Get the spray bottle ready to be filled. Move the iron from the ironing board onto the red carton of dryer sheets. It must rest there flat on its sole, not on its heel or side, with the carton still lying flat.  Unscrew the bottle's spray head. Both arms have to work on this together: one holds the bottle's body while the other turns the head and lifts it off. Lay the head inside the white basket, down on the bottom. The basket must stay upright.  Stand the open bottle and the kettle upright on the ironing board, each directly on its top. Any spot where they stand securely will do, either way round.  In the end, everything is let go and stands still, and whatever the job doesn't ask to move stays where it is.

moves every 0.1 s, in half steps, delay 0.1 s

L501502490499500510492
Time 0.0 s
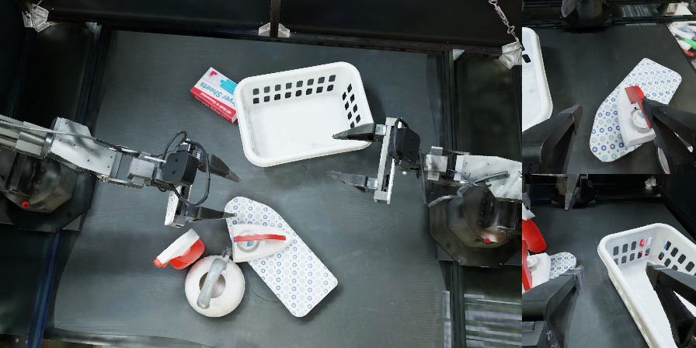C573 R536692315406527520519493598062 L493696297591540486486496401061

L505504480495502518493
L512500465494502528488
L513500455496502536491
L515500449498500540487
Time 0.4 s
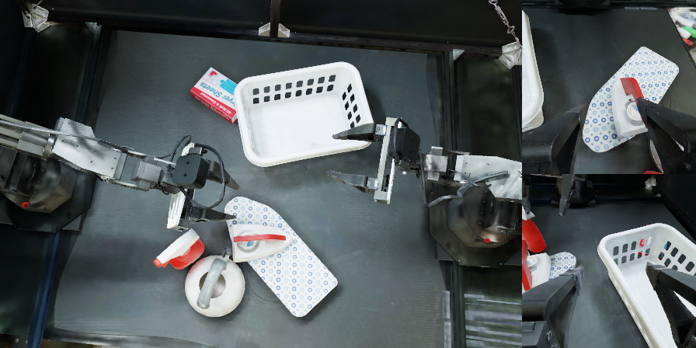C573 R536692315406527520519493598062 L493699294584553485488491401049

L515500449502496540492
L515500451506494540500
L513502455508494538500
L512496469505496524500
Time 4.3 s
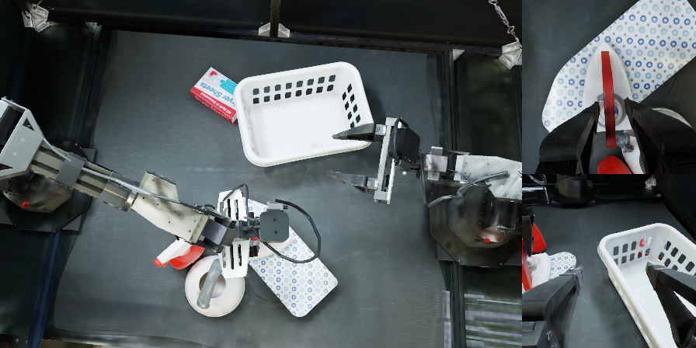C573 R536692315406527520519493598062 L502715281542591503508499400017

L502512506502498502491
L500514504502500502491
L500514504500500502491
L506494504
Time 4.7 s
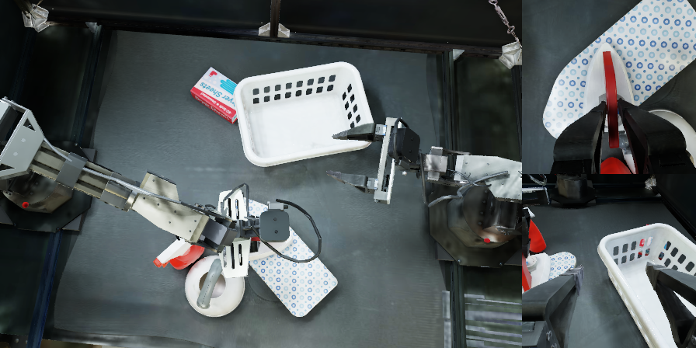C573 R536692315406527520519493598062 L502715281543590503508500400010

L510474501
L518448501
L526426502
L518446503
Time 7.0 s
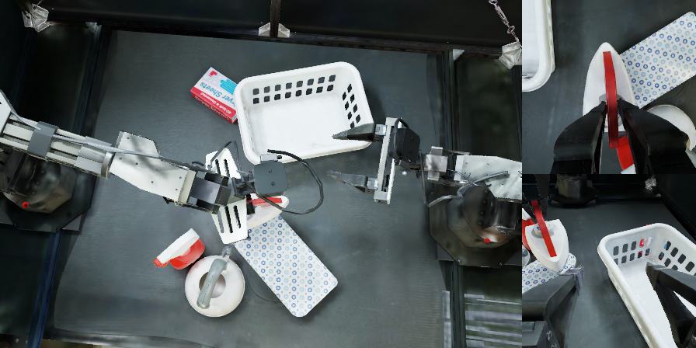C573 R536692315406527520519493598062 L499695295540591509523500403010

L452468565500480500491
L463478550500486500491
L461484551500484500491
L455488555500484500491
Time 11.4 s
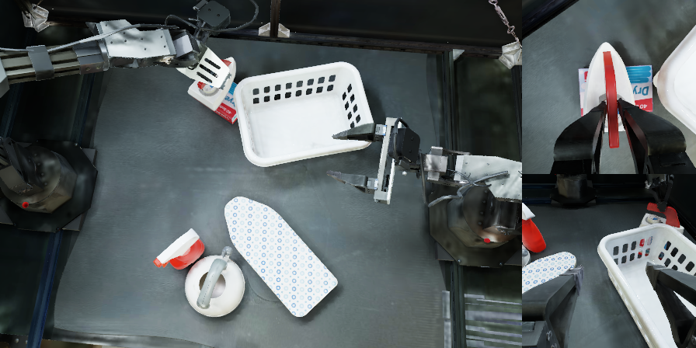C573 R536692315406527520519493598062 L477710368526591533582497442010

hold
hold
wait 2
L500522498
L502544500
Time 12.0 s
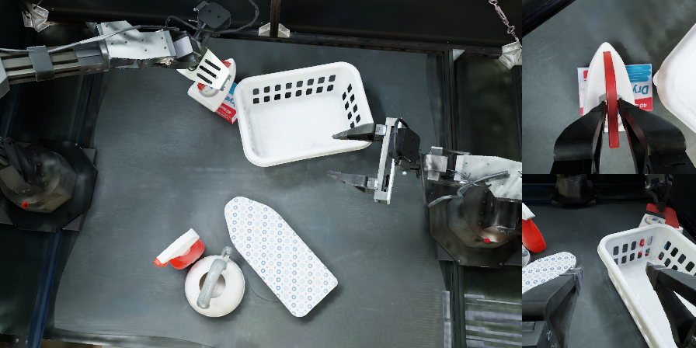C573 R536692315406527520519493598062 L477710368526591533582497442010

L500536500500500500517
L500518500500500500517
L498506500500500500513
L498504500
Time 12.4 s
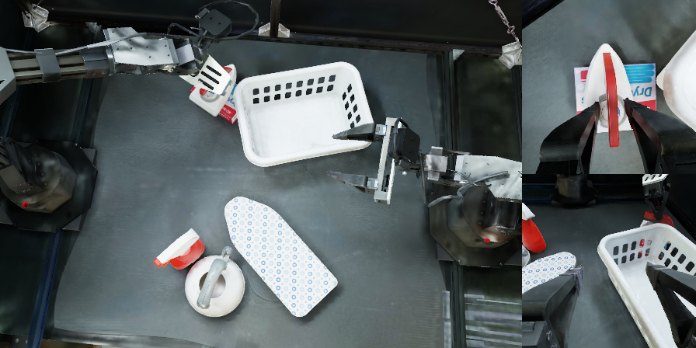C573 R536692315406527520519493598062 L477715368526591533582497442025

L498504500
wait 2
R489512481498492498500 L494474494500498500505
R478524461498486496500 L489446489500500500505
R466532444496480496500 L490432465496502502507
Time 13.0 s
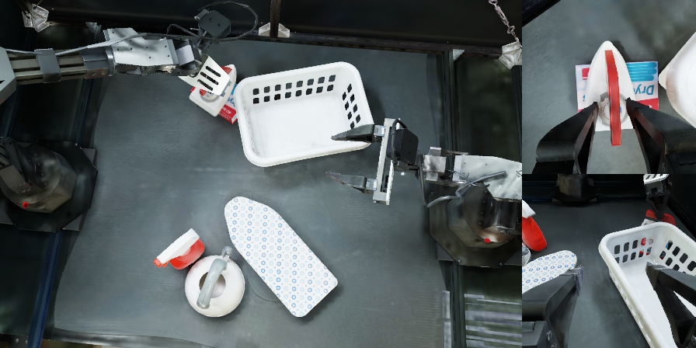C573 R535694314406529519517493598062 L476715367525591532582498443029

R462532436496476498500 L495426446494504502500
R460528436496476498500 L494430434494506502500
R471514458498484500500 L497448454496506500500
R471512456498484500500 L499462450496506500500
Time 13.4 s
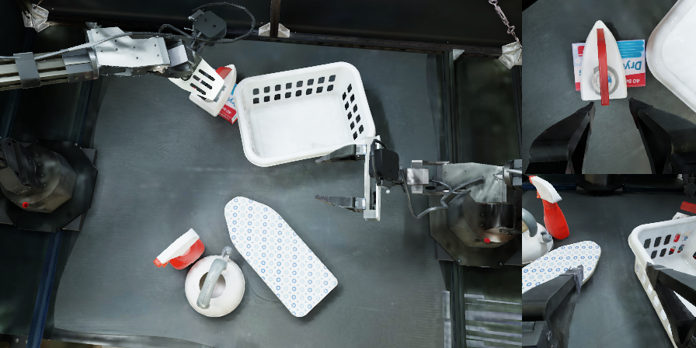C573 R530701305406532506504494600062 L474706358522593528581499441034

R465520450496482500500 L496468440494506502500
R460524436496478498500 L497466422494506504500
R469514452496484500500 L500474440496504502500
R471514452496482500500 L500476442496504500508
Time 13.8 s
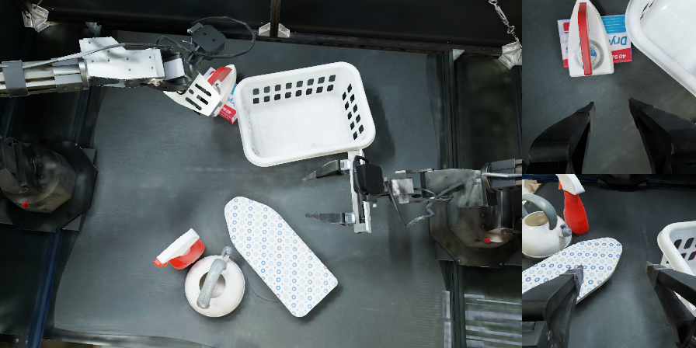C573 R525706297406535496494496600062 L472702347519595524579500439034

R467520448496480500500 L496478434494504502508
R462524438496478500500 L495478420492506504500
R471514452496484500500 L498482438494506502500
R484502471498490502500 L498480442494504502500
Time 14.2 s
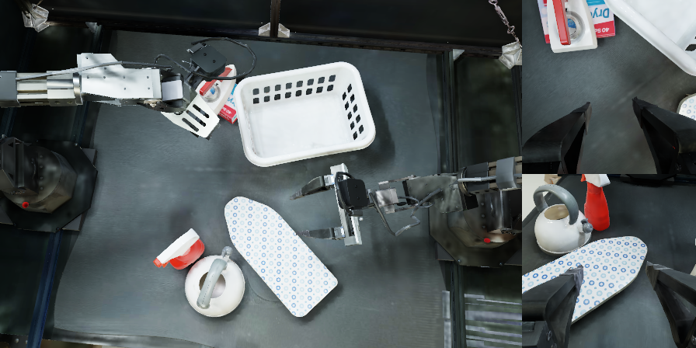C573 R520711289408536485483498599062 L471701336516597520577500436042

R491492489 L496480436494502502500
R494488492 L495480420492506504500
R496488494 L498482438494506502500
R496488494 L500480440494504500500
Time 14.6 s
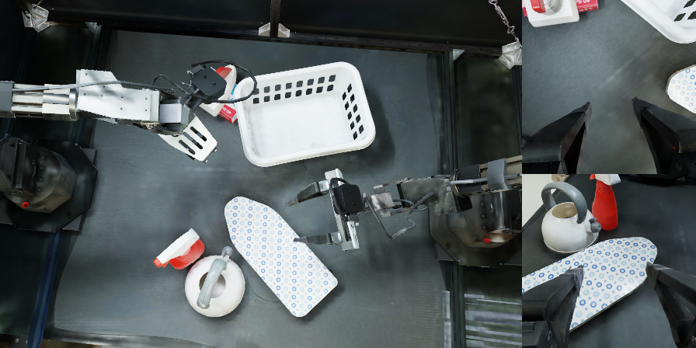C573 R519712287409536482481499598062 L470700324513598516575501434042

R498490496 L498480434494504502500
R498490496 L495478418492506504500
R500494498 L498482438494506502500
R500494498 L498484440494504502500
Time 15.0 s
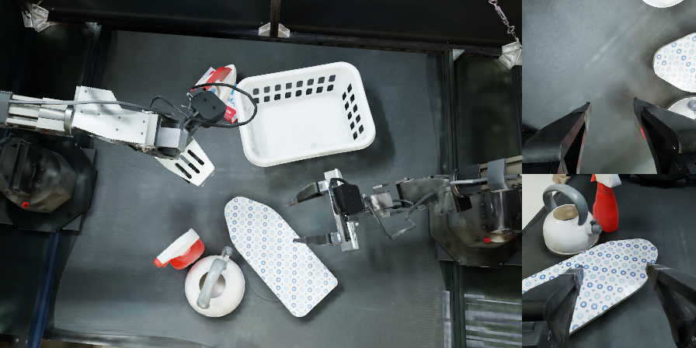C573 R519711286408536482480499598062 L469698312510599512574501432042

L498484434492504504500
L495484418492506506500
L496488438494504504500
L498490438494504504500
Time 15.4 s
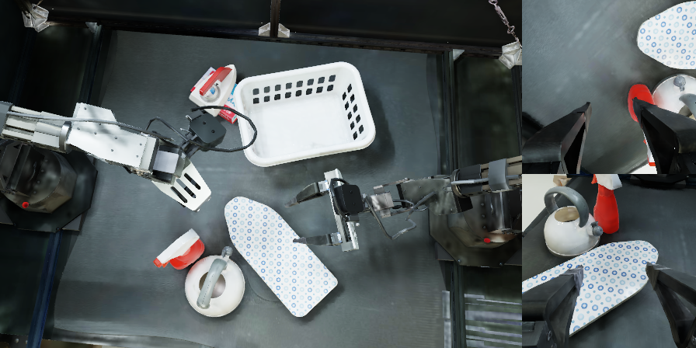C573 R519711286408535482480499598062 L468696301508599508572500430042

L498492432492504506500
L495490424492504506500
L496490436492504504500
L499496448494504504500
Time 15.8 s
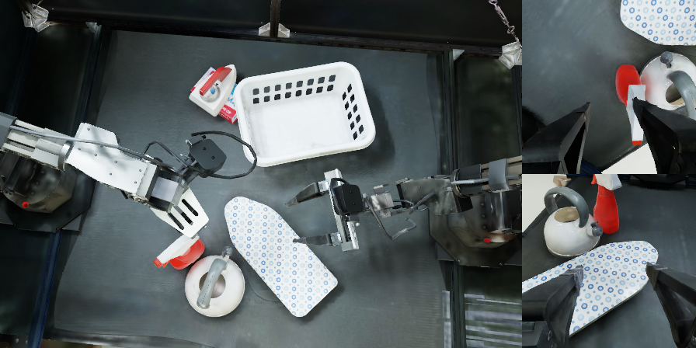C573 R519711286408535482480499598062 L467696289505600504570500429042

L501500458494502504500
L500502462496502504500
L500500468496502502500
L500500472496502502500
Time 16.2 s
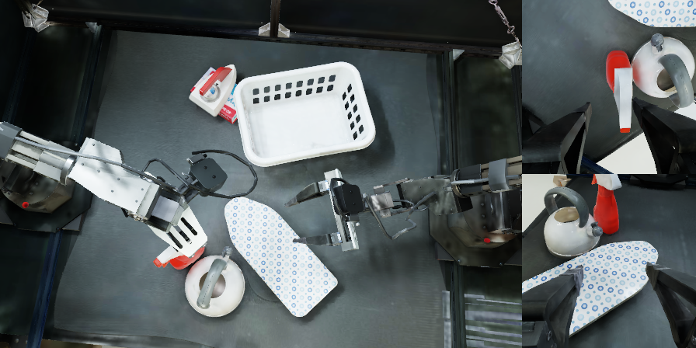C573 R519711286408535482480499598062 L466697282502600502569500428042

L501498478
L503498480498502502500
L503498480
L503498480496502502500
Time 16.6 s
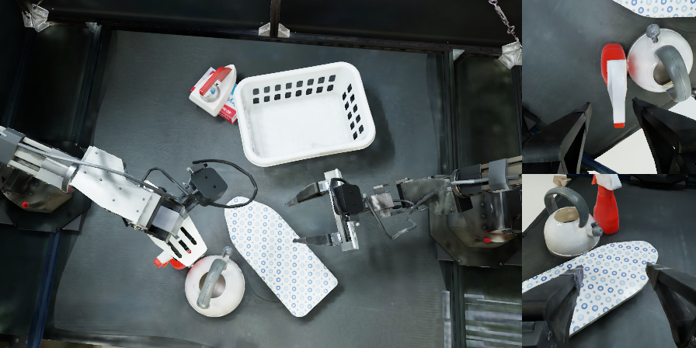C573 R519711286408535482480499598062 L466697279500600501568500427042

L501498482
L501496488
L503496492
L504494496
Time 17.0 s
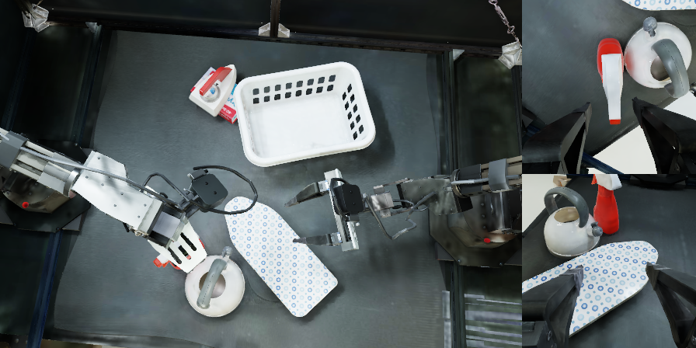C573 R519711286408535482480499598062 L466698276499600499568500427042

L504494496
L504494496
L504494496
L504496498
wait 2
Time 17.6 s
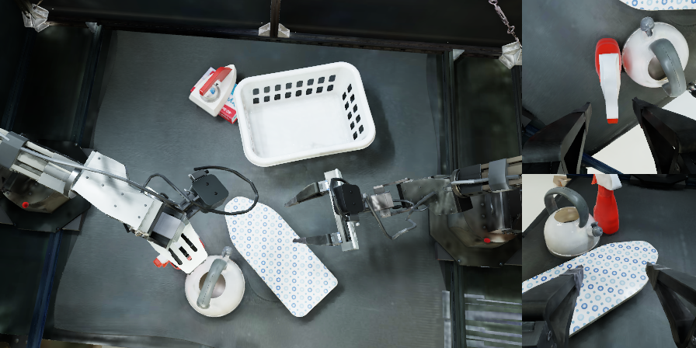C573 R519711286408535482480499598062 L466697276500600499568499427042

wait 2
L500528500
L500560500
L498584500
L496560502
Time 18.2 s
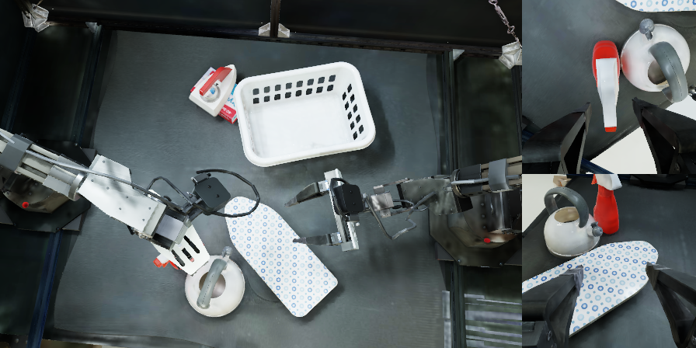C573 R519711286408535482480499598062 L467703276501600498568498427042

L494532502502500502460
L492514504502500502460
L492510504502500502473
L494510504500500502482
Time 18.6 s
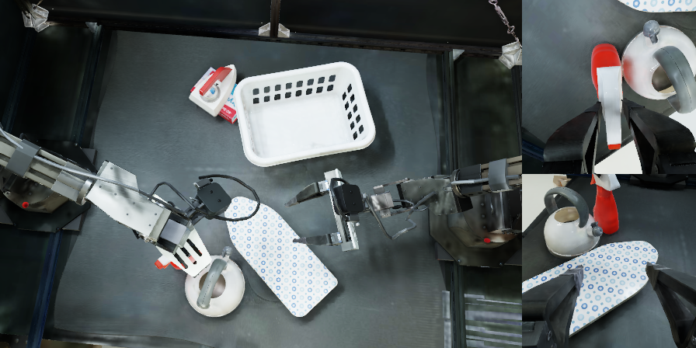C573 R519711286408535482480499598062 L467707275501600498568498427020

L494510504500500502482
L494508504500500502482
L493484518500502502490
L492462531502506502490
L518438559502518500490
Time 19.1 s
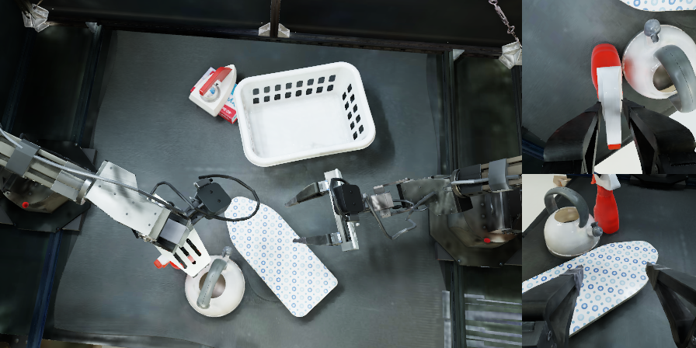C573 R519711286408535482480499598062 L466707276499600499567500426020

L547418579500528498490
L569430572498528496490
L577452551500524496490
L578468533500524498490
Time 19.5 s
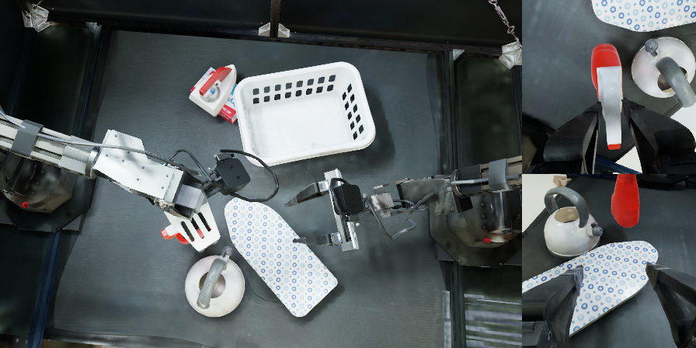C573 R519711286408535482480499598062 L474696287499600499554500416020

L553478519500516498490
L557486512500514498490
L570488502500518498490
L578490499500522498490
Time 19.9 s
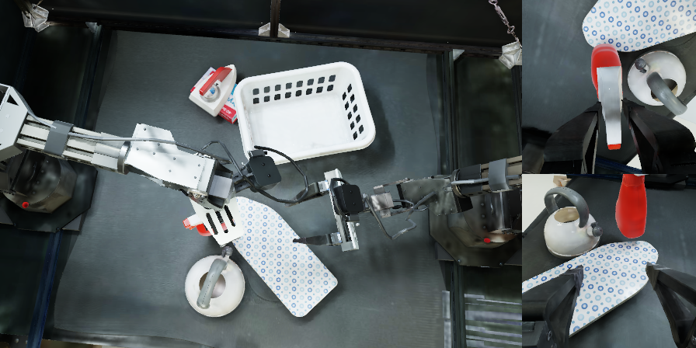C573 R519711286408535482480499598062 L484694289499600500542500409020

L560492502500516498490
L550490497500512498490
L546488495500512498490
L542490493498512496490
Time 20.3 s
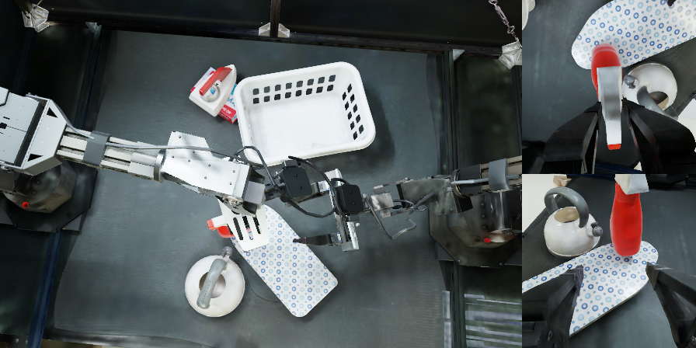C573 R519711286408535482480499598062 L495694288498600500532501405020

L534490492498510496490
L526488492500508496490
L522488493500508498490
L520486495500506496490
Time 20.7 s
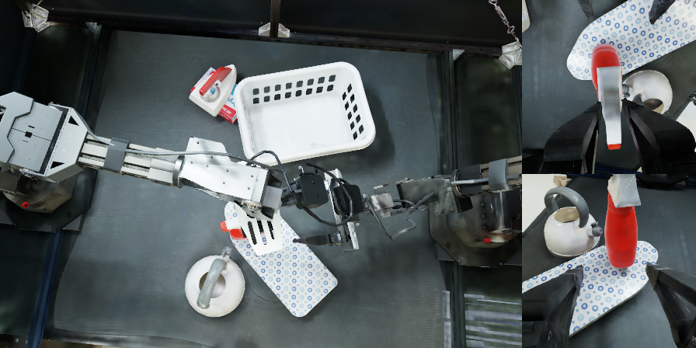C573 R519711286408535482480499598062 L500694286498600500527500404020

L518488495500506496490
L518488495500506496490
L518488493500508496490
L512486495498506496490
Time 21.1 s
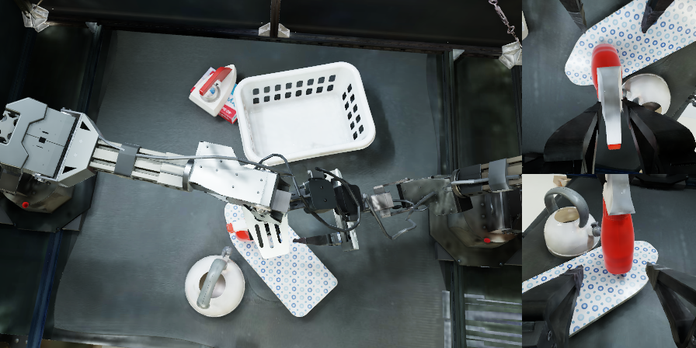C573 R519711286408535482480499598062 L503694285498600500524501403020

L508486498
L504486500
L502486500
L502484502
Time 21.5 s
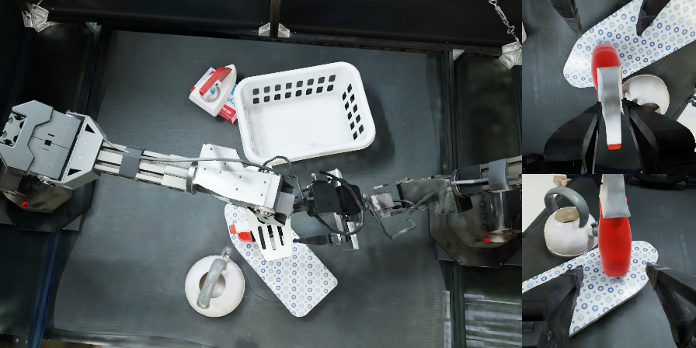C573 R519711286408535482480499598062 L504694285498600500523500403020

L502486500
L502488502
L500488502
L500488502
L500492502
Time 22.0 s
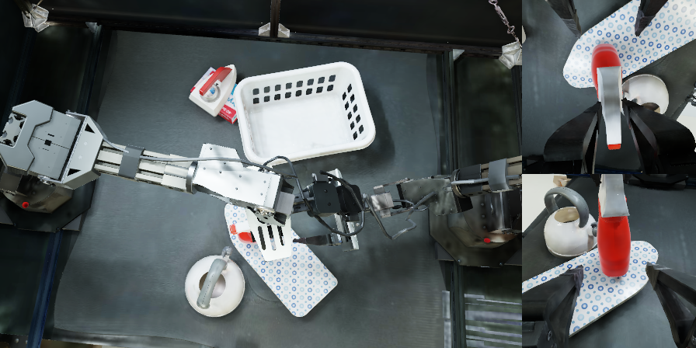C573 R519711286408535482480499598062 L504694285498600499522500402020

L500492500
L500492500
L500492502
L500496500
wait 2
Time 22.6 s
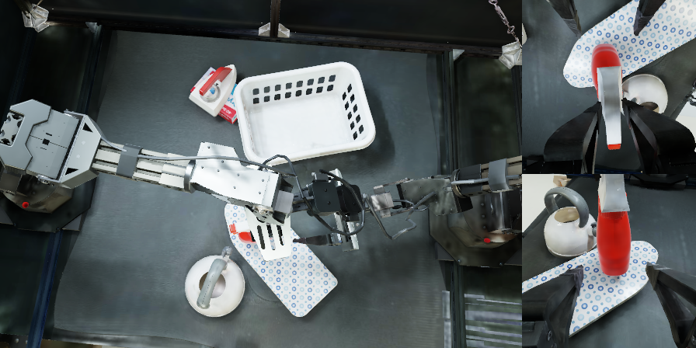C573 R519711286408535482480499598062 L504693285499600499522499402020

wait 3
R472510496
R443524492504502502500
R449520491
R445524491
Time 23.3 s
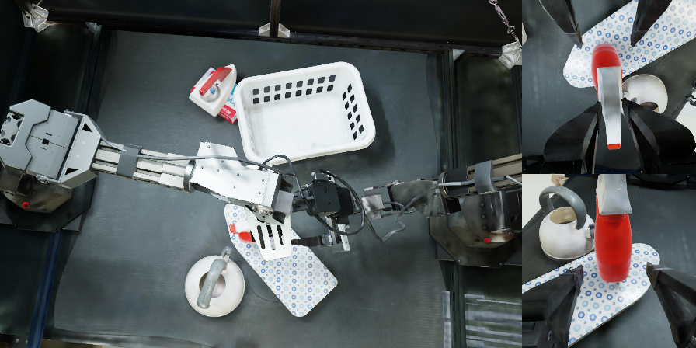C573 R514713285408535483481497598062 L504693285499600499522499402020

R437524492502502502500
R445522493
R470510494502500504460
R486502499502500502460
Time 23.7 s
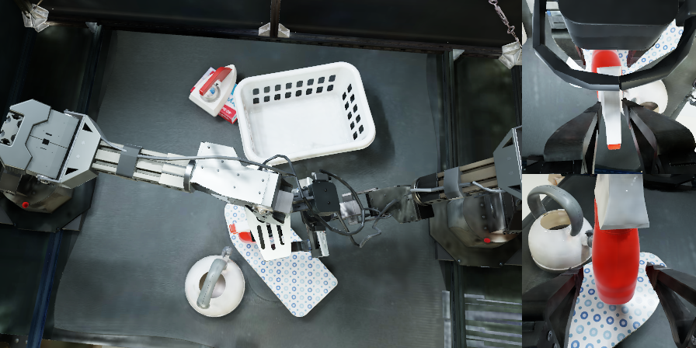C573 R506717284408535484481496598055 L504693285499600499522499402020

R492498500500500502460
R494498498500500502460
R494498498500500502460
R494498500500500502460
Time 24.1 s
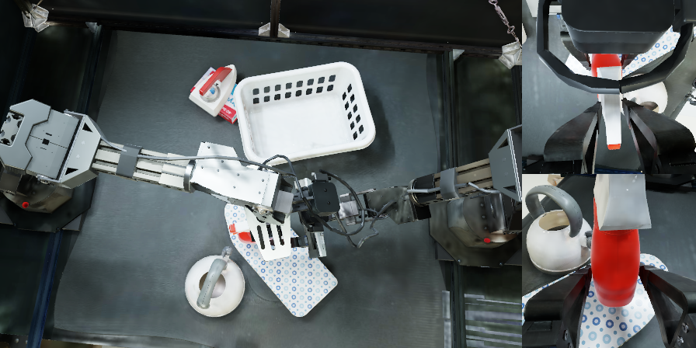C573 R505717284408535484481496598045 L504693285499600499522499402020

R496498500 L502500502500452500490
L502498500500406500490
L502498502500380500490
R498498504 L502496504500376500490
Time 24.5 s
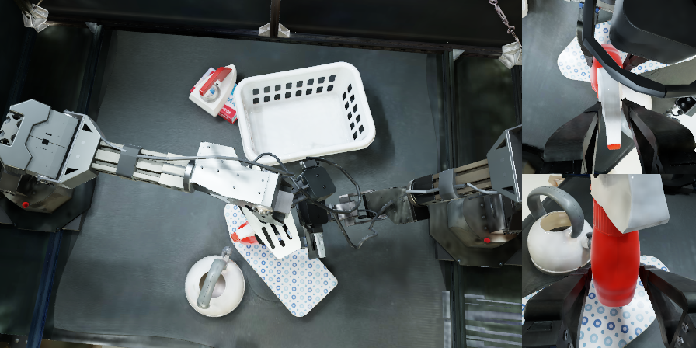C573 R504717283408534483480495598045 L504693284499600499556500417020

R498500506 L500498508500376500490
R498498504 L500496508500374500490
R500500506 L500498506500376500490
R500498506 L500498506500376500490
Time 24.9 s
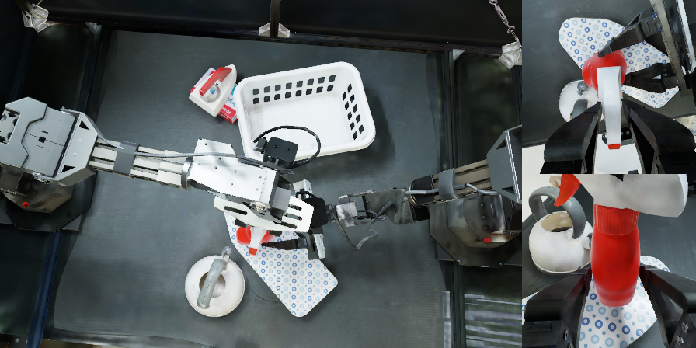C573 R504717283408534483480495598045 L504692284500600499599500484020

R500500506 L502500506500376500490
R500500506 L502502504500376500490
R500498506 L502488504500422500490
R500498502 L500478502500470500490
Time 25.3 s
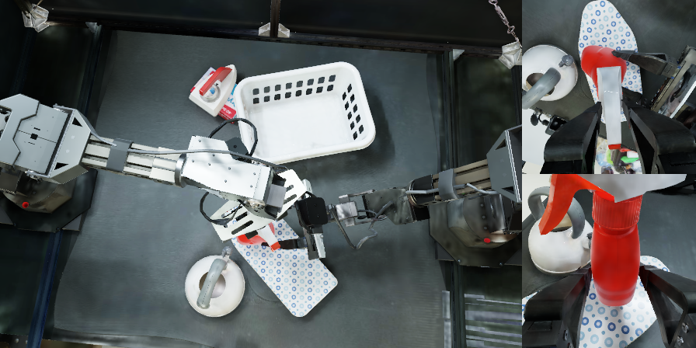C573 R504717283408534483480495598045 L505691284501600500582499557020

L500478502500494500490
L500476500
L498478500
R502500494 L496482500
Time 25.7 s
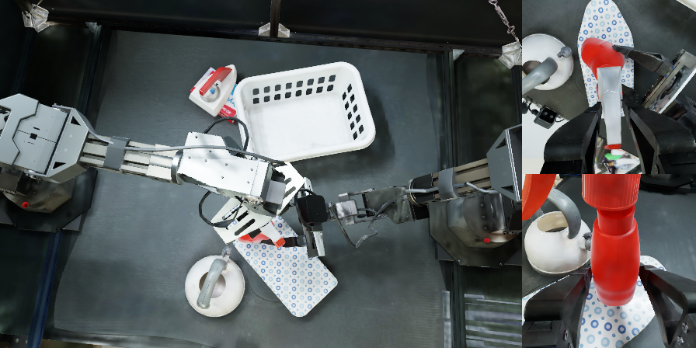C573 R504717285407534484482495598045 L505686284503600500577498563020

R502500494 L498488500
R502500494 L498492500
R502500494 L498494500500498506490
L498496500500498506490
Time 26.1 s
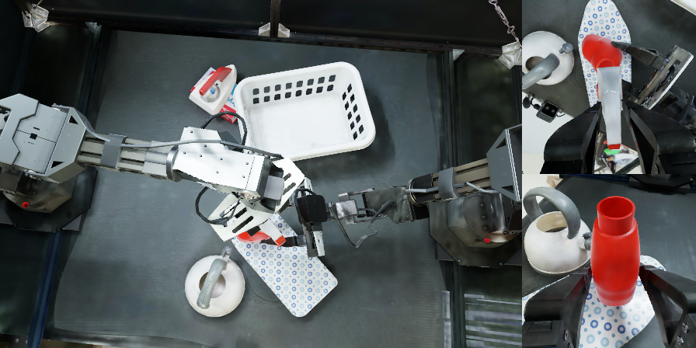C573 R504717285407534484482495598045 L505681284505600499577497563020

R500500496 L498504500500498508490
L500512500500500508490
R500500496 L500518500500500508490
L500518500500500506490
